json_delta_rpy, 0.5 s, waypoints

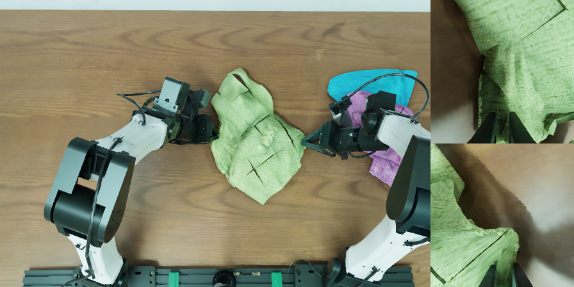R 332 -215 31, 20 69 -69, -14 -68 -72, 10. L 351 24 40, 15 -64 -75, -17 -77 62, 10. Camera 20 36 908, 33 -2 -94, -1 -100 2

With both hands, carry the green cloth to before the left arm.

{"right": {"position": {"x": 1.0, "y": 0.3, "z": 5.5}, "rotation": {"roll": 1.1, "pitch": 0.1, "yaw": -0.5}, "grip": 0.00}, "left": {"position": {"x": -9.4, "y": 3.9, "z": -13.1}, "rotation": {"roll": 1.6, "pitch": 2.3, "yaw": 0.3}, "grip": 0.00}}
